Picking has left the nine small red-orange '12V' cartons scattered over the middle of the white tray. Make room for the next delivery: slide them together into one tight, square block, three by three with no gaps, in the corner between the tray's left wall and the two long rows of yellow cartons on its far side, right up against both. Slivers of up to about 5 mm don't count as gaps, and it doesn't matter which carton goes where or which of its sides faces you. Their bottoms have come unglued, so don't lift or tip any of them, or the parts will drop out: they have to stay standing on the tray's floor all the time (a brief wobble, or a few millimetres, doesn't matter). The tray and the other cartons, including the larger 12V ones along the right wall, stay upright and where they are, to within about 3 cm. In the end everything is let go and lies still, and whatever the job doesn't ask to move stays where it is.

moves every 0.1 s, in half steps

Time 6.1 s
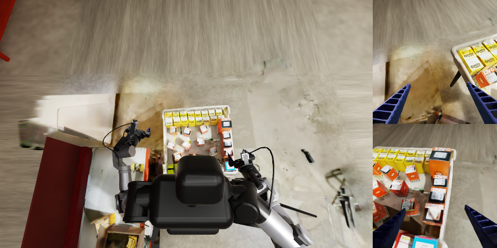C574 R573803292475557578596503529104e605720186 L414807337518560578597501477103e415764220

L523508503494496501488
L545514507489492501488
L585528514484490501480
L601544517482486501486
L618558517480484500480e569520548
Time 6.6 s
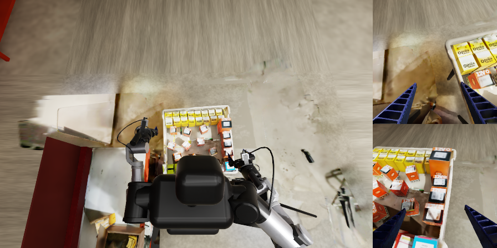C574 R573803292475557578596503529104e605720186 L427814339509569572599501487081e426769225

L613568516477484500486e560510553
L613576514476486502492
L610576514477486500500
L606570513478486499500e555492570
Re500500500 L561540506487492497500e508492546
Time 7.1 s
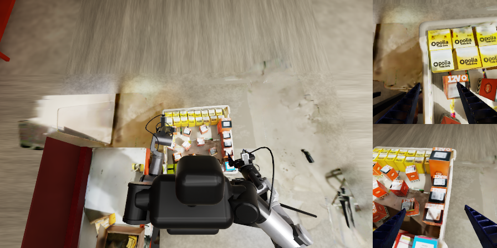C574 R573803292475557578596503529104e605720186 L455832343499582557600499504068e444770241

Re500500500 L519512502e483496519
L532528504490494503500
L555532507487492500500
L561522506488496499500e518484549
L520510503494496501500e494490528
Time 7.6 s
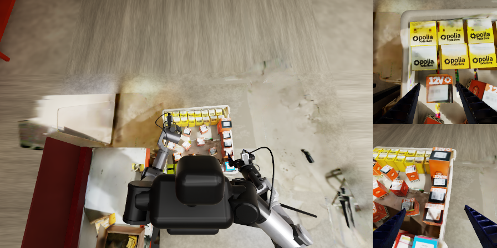C574 R573803292475557578596503529104e605720186 L464838344496586550600499509068e446767249

L506502502
hold
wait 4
L498514499
L497528498
L497544498
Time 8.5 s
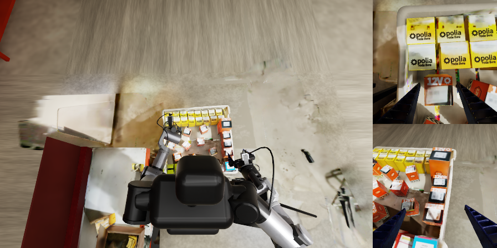C574 R573803292475557578596503529104e605720186 L464841344496587550600500509068e446767250

L498554499e479492521
L501544498e473490525
L497528500
L503510502500502500469
L502500501500500500469
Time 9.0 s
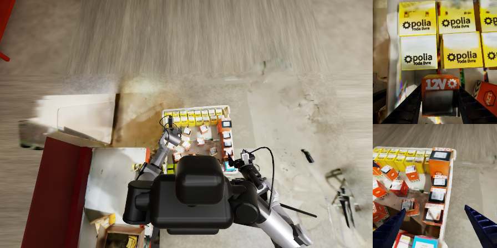C574 R573803292475557578596503529104e605720186 L464850343496587549600500509056e443766254

L503496502500500500481e483494509
L503496502500500500487e483496509
L503496502502504501488
L503496502503502500489
L503498502
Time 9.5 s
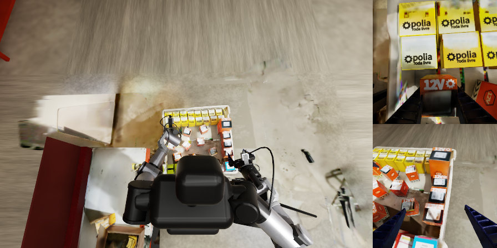C574 R573803292475557578596503529104e605720186 L464850343496587550600500509048e440765255

hold
L493498500
L480498497
L468498498499502502490
L467500500e457492507
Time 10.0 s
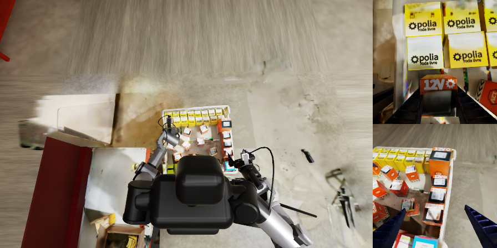C574 R573803292475557578596503529104e605720186 L460849343496587549600500508049e438765255

L475500513e464486520
L486498525
L496498525
L494500518
L497500510
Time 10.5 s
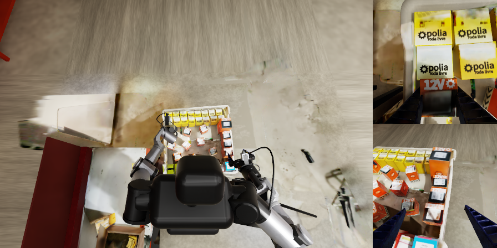C574 R573803292475557578596503529104e605720186 L457849347496587549600501508049e435762260

L500498507e492494507
Le490496503
hold
hold
hold
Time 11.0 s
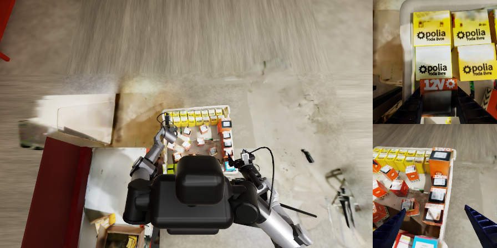C574 R573803292475557578596503529104e605720186 L458849348496587549600500508049e434762260

L499498502501502498514
L498498499500502500512
L500484497500500500508
L498472493
L499458494
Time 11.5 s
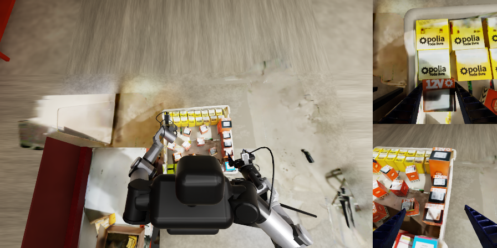C574 R573803292475557578596503529104e605720186 L458844348496587550600500507059e432761260

L501452496e469492501
L530462490500510500500e479494504
L559472485500520500500
L598488474498528499505
L620496471498534499505
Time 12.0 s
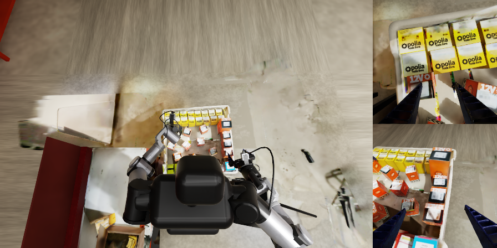C574 R573803292475557578596503529104e605720186 L471836346504586550600500492062e431761261

L628504467498536499506
L619508470498534499500
L585512474497526500500
L556512483499516502500
L523510490499508502500e505492514
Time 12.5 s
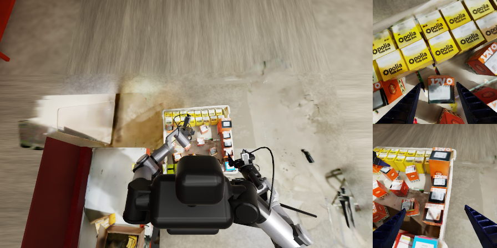C574 R573803292475557578596503529104e605720186 L493837341514586549596500471066e439761263

L509508492e494492511
L495506496
L499506494
L499504494
L499504494
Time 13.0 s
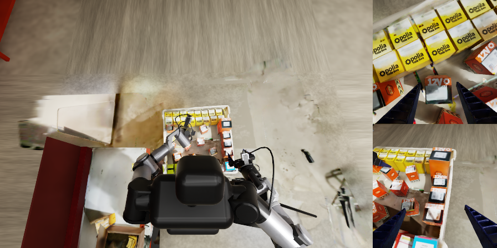C574 R573803292475557578596503529104e605720186 L494838341515586548595500469066e439760264

L499504494
L498502496
L498502496
hold
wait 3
L500514500
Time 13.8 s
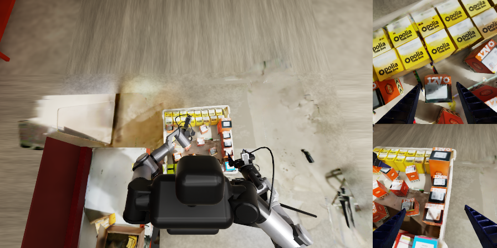C574 R573803292475557578596503529104e605720186 L494838340515587548595500469066e439760264

L500528500500498500500
L500544500
L503552500
L498542499e513492513
L500528500e506490515
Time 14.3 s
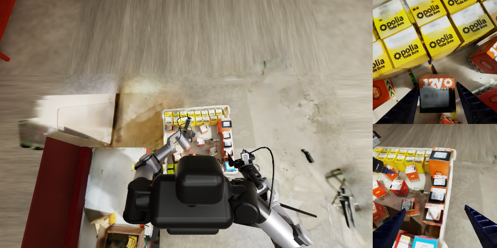C574 R573803292475557578596503529104e605720186 L494848340515587548596500470066e442760265

L499510504502502501470
L499500502500500500470
L503496502500500500481
L502496504500500500488
L502496504501500498489
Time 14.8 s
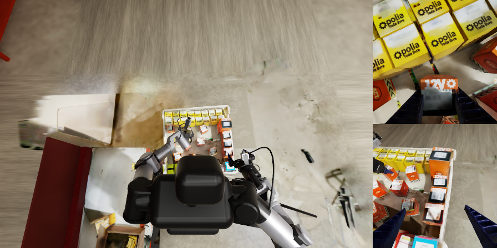C574 R573803292475557578596503529104e605720186 L493849340514587547596500470047e443759266

L505496504501500498490
L505496504501500498490
L503496502
L503498502
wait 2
L489498501500494500490
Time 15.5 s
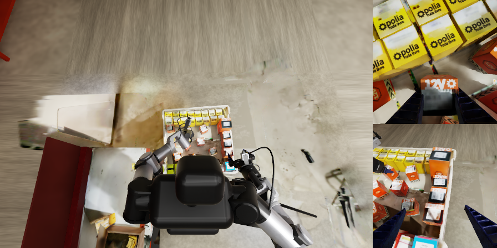C574 R573803292475557578596503529104e605720186 L494849340515587548596500471047e442759265

L476498502500486500490
L450500502499472502490
L431502505499462502490
L430502512500460500490
L437502517500462500490
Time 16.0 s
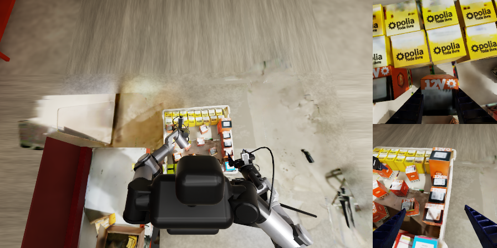C574 R573803292475557578596503529104e605720186 L480848343501587550600500499047e441760264

L456502524499478502490e499484524
L476502532499492502490e503476535
L485498536
L489502524
L497502510
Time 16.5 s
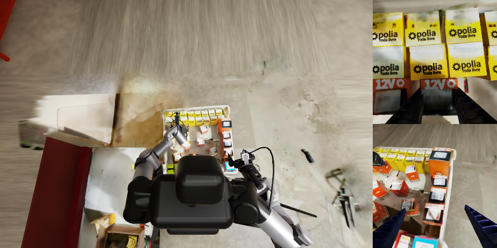C574 R573803292475557578596503529104e605720186 L476849349497587549600500507047e443756269

L495498506
L498498503
L498498503
L498498503
L498498503
L498498503
L498498503
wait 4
L500500500500500500514
L501500498500500500514
